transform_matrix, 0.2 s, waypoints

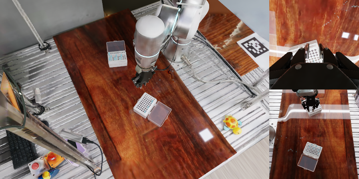R 354 155 124, 0 -1 -100, -99 -17 0, 23. Camera 633 541 1001, -23 -39 -89, -88 48 2
matrix: 0.165 -0.986 -0.002 0.354 -0.986 -0.165 -0.007 0.155 0.006 0.003 -1.000 0.124; gripper: 0.023

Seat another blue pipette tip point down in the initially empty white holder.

matrix: 0.310 -0.951 -0.005 0.338 -0.951 -0.310 -0.002 0.245 0.001 0.005 -1.000 0.099; gripper: 0.022
